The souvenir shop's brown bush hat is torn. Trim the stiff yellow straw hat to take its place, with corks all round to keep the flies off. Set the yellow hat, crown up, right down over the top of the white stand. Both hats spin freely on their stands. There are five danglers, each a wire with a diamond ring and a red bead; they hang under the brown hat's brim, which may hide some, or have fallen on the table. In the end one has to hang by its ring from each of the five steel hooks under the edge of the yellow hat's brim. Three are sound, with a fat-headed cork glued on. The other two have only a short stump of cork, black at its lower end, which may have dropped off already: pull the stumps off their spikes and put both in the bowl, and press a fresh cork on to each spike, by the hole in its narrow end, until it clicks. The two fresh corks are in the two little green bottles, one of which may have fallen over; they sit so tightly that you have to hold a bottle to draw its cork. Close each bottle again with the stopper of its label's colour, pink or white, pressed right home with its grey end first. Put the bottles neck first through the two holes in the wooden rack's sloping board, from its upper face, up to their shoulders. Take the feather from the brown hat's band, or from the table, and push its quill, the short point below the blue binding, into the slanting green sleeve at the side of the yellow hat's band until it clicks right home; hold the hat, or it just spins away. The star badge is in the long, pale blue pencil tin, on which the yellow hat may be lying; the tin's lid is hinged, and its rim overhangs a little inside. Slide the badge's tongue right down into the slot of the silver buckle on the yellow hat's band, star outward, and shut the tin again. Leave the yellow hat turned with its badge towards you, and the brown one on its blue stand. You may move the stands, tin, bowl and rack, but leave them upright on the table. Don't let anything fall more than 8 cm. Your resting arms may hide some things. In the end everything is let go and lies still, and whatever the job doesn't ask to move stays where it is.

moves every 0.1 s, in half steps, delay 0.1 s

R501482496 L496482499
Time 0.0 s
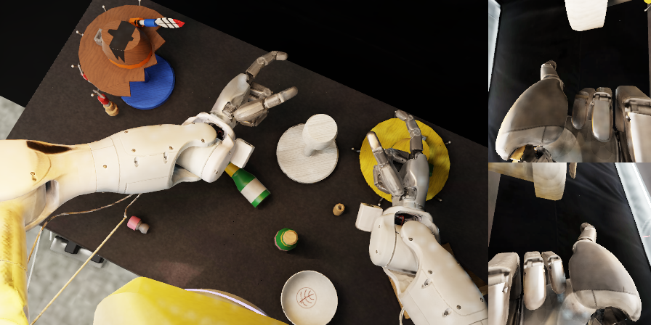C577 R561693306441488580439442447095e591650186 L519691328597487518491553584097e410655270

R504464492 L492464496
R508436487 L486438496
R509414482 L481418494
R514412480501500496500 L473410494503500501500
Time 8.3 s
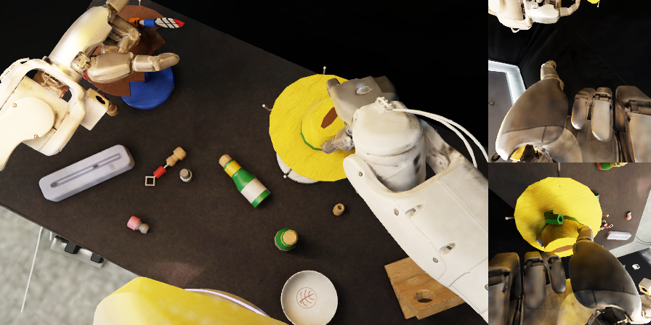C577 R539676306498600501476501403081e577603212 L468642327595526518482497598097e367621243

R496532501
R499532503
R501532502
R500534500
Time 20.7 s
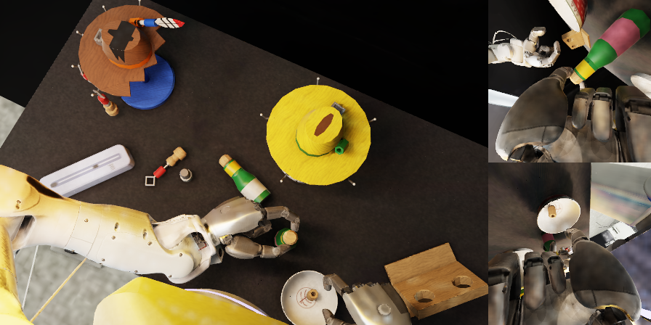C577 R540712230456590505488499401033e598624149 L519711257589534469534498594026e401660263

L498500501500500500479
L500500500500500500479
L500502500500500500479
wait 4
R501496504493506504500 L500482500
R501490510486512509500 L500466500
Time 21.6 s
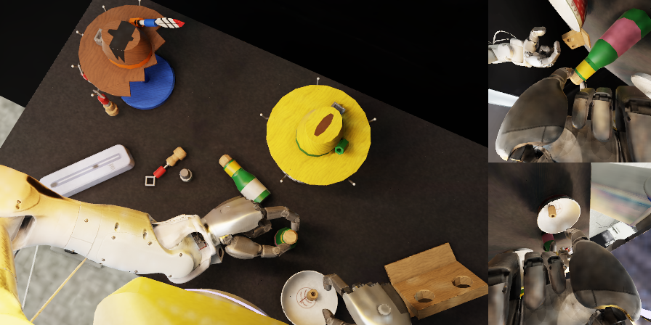C577 R540712230455589504487498401033e598623149 L519711257589534469534498594024e401660263

R502482518476522517505 L503454501500502500490
R502476525465530522505 L505448503500504500490e479488494
R502472531461534528505 L520438514498512501490e485484501
R501468534457536534500 L533432523494520502490
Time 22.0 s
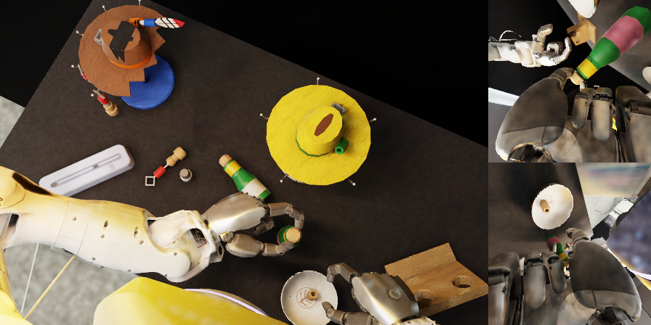C577 R541709234442581496470474408037e599622153 L521701258587535466537500593024e398656264

R500468532457536540505 L551410531494530502490
R502472531459534541505 L559400537491536505490
R501476527458528544505 L565392541491538503490
R499478523457526548500 L564394540491538503490
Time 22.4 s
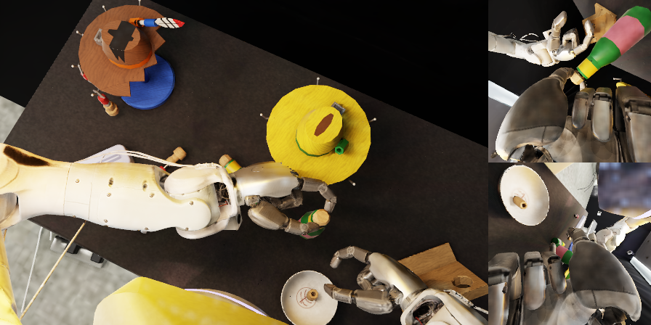C577 R541703241416553491464431437044e600620161 L533680266573534441560509580024e405648271

R499478522460526551500 L558404533491534503490
R501478521462524551500 L553414531492530503490
R499478522463524553506 L537440521494520502490
R499480522464526555506 L525458511496514501490
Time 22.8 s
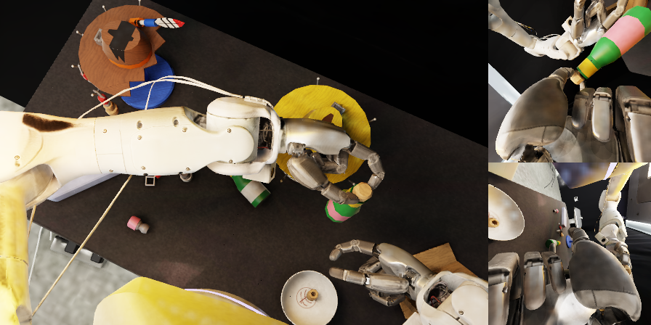C577 R540699244402518498484408463046e600621167 L543664273560532426574515566024e417643277

R501480521466526554505 L511480502498508501490
R501480521466526554500 L504492499
R498480520468526555505
R498480520471526556500
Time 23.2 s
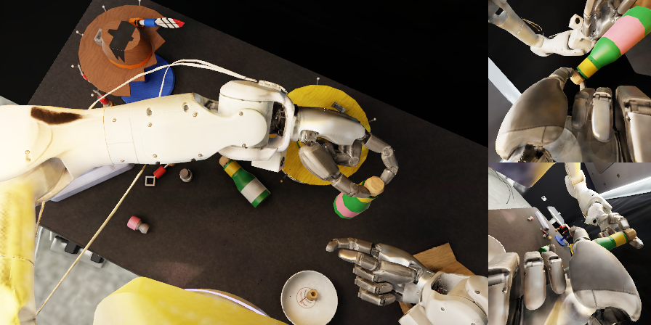C577 R539694248404478519520403489052e599624172 L545660274556532423577516562024e421641278

R500482519471528556500
R500482519472530556500
R500482519475532557505
R498482520477532556505
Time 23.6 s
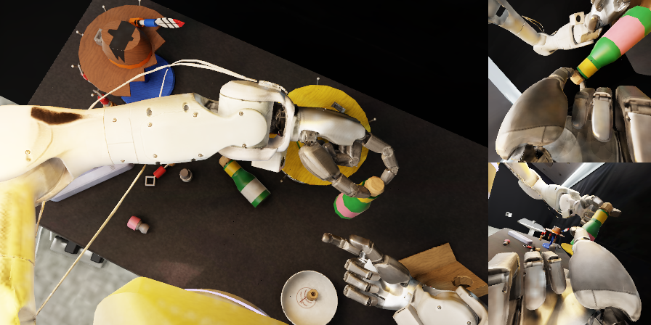C577 R538689253429447547559419499055e599630175 L545660274556531423577516562024e421641278

R499488517477530556505
R501490515478530558500
R501496510478530558505e495542491
R501500510478530560500e492548488
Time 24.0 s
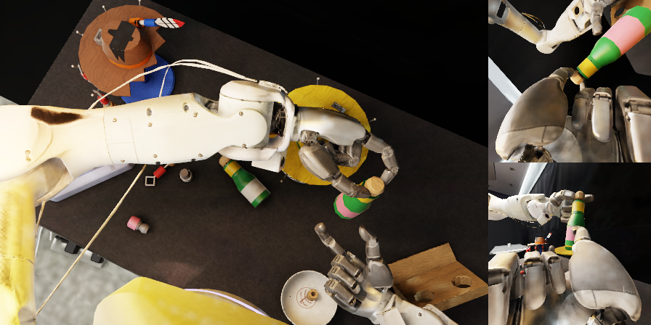C577 R537685257476435572590457491062e598637175 L545660274556531423577516562024e421641278

R503502509479530558500
R501502508478532558500
R501502508479528549505
R503502508479526543505e492534482
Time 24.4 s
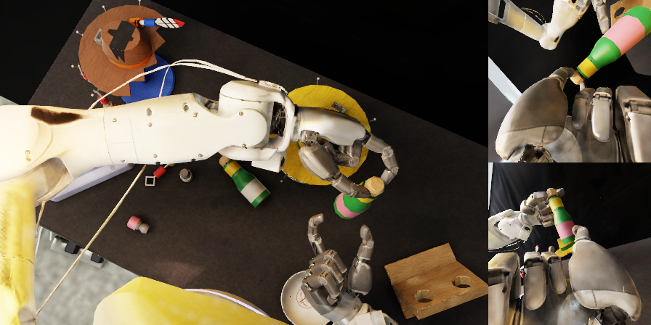C577 R537684259516445582597491475064e596645174 L545660274556531423577516562024e421641278

R502502506485518530500e492532477
R503504501490512520500
R503502501495506510500
hold
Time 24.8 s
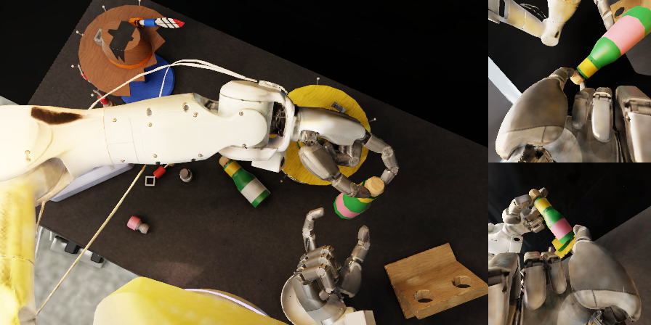C577 R538684261536459584593508464067e595650171 L545660274556531423577516562024e421641278

hold
hold
R506494511499502498500
R512488523
R514486529
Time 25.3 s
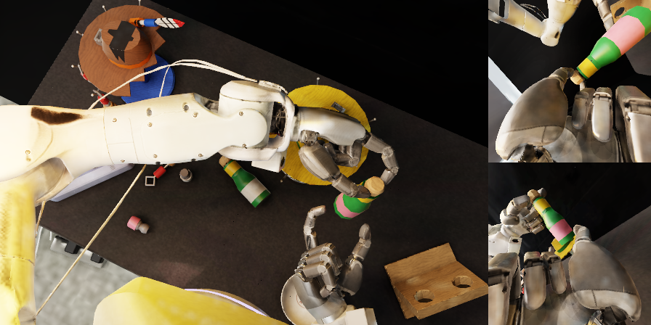C577 R538683262537459584593508463067e595649172 L545660274556531423577516562024e421641278

R514486529501500497500
R513486525e499504492
R510486522e499506490
R506496511498500501460
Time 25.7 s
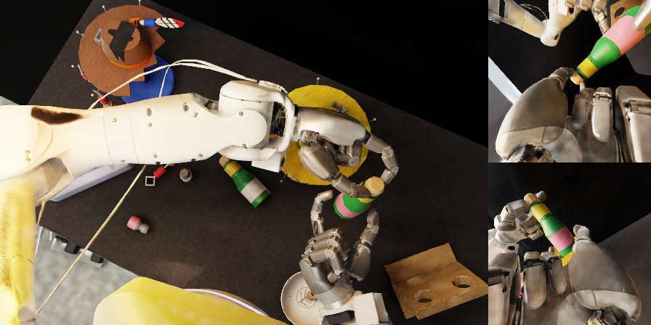C577 R541680268536458583593507463067e595649172 L545660274556531423577516562024e421641278

R503500503500500500460
R500500500500500500460
R500500500500502500460
R500500500500500500460
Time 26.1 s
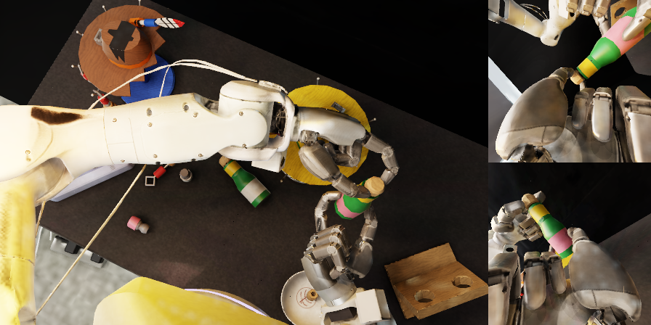C577 R541680269537459584593507463044e595649171 L545660274556531423577516562024e421641278

hold
hold
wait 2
L501486504
L504472505
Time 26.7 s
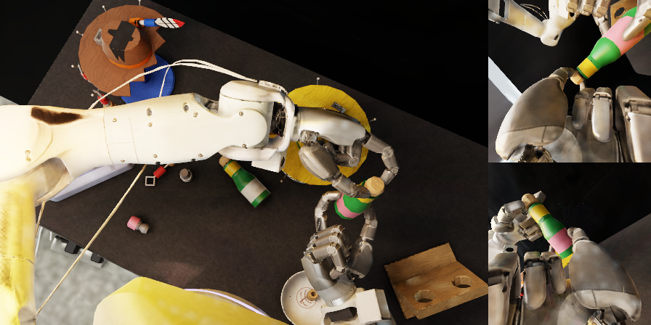C577 R541680269536459584593507463044e595649171 L545660274556531423577516562024e421641279

L504464505
L504466505
L503468503
L503470503
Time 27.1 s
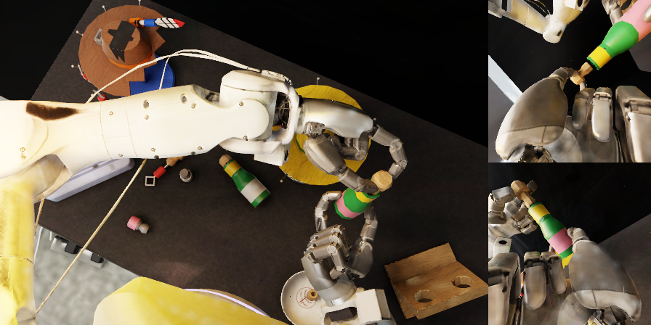C577 R542680269536459584593507463044e595649171 L546652275556531423577515562024e421638279

L501484502
hold
hold
hold
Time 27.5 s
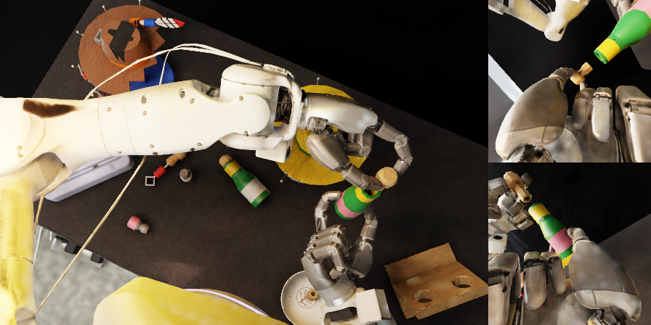C577 R542680269536459584593507463044e596648169 L546649275556531423577515562024e421637280

R511492483
R521484468
R538470438 L502518493508502504490
R551460415 L503534484515504506490
R558460409 L504558469525508513490
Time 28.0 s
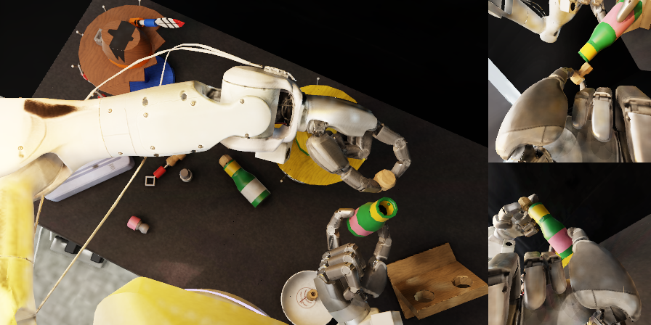C577 R547675259536459584593507464044e597642160 L546652274554535424577515562024e422637280

R556460411 L507578459534510518490
R540470436 L504596454542514519490
R526480459 L497608453549518521490
R513490481 L488612458553520520490
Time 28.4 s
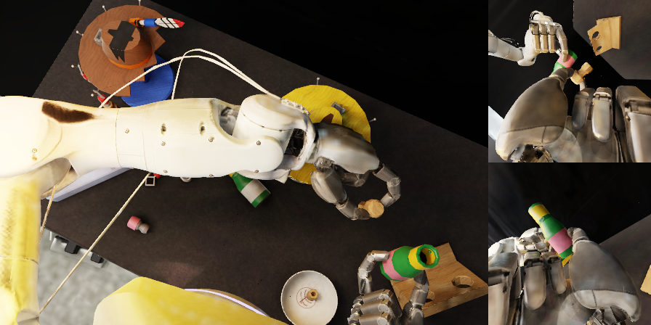C577 R557668243536459584593507463044e596631140 L547671266541563434581508558024e426636280

R504498494 L482614460556524517490
L472608467558528514490
L466604474560530514490
L461594484560534509490
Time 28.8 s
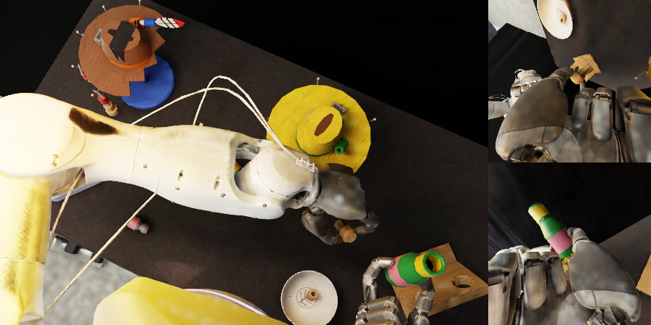C577 R558668242536459584593507463044e595629137 L541698258518592467592496539024e431634281

L454588488558538508490
L447578495555542507490
L444570498554544505490e514474504
L437564500550548504490e510470503
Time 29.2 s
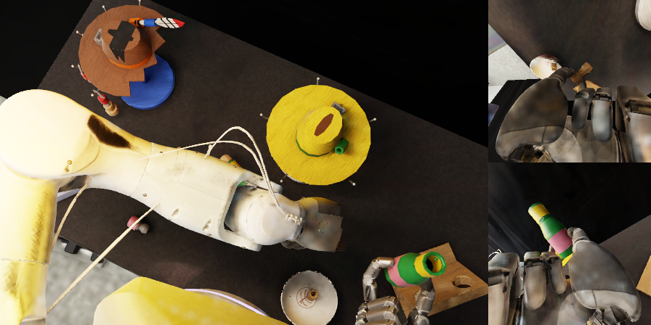C577 R558667242536459584593507463044e595629137 L531713257509600501599491510024e434632281

L434556504546552504490
L435550507537548504490
L440546510529544505490
L466550505516524503490e537480498
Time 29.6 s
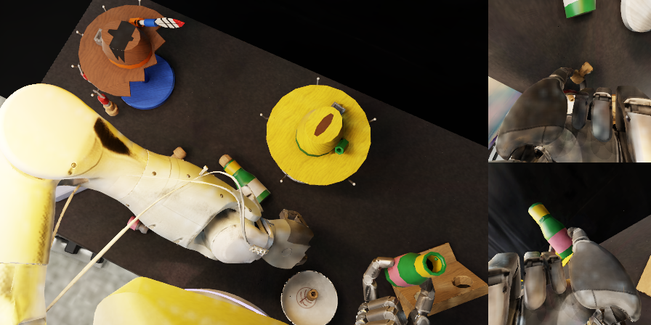C577 R558667242536459584593507463044e595629137 L517725258512595529596496471024e435627281

L492552501504506501490e555494494
L500538500
L499526498
L500512500e524494496
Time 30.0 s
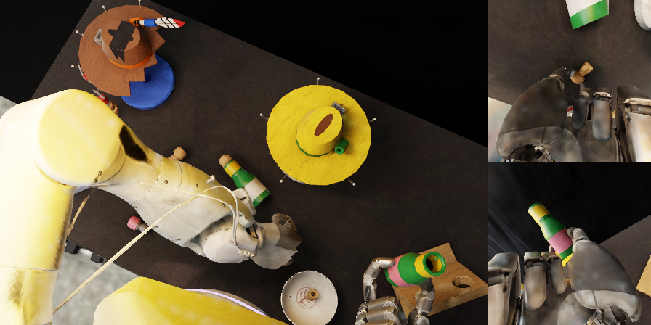C577 R558667242536459584593507463044e595629137 L515735259513594532594499465024e442626281

Le520486497
hold
hold
hold
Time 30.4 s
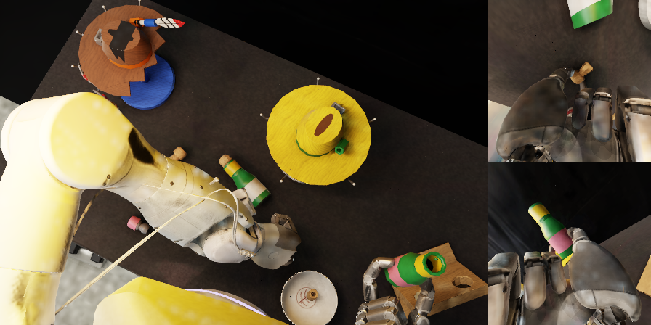C577 R558667242536459584593507463044e595629137 L515735259513594532594499465024e445625280

L500498500500502500523
L500496500500502500523
L500498500500500500518e520484495
Le520486495
hold
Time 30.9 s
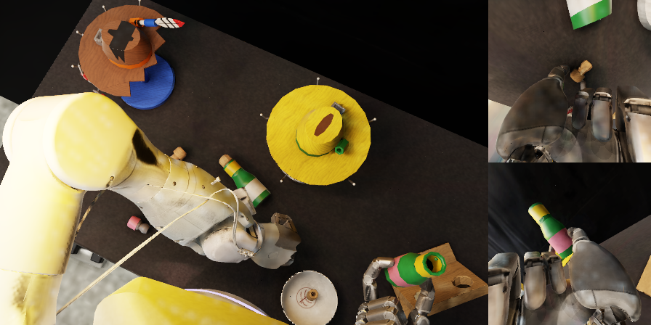C577 R558667242536459584593507463044e595629137 L515735259514594532593499464042e446624280

hold
hold
hold
hold
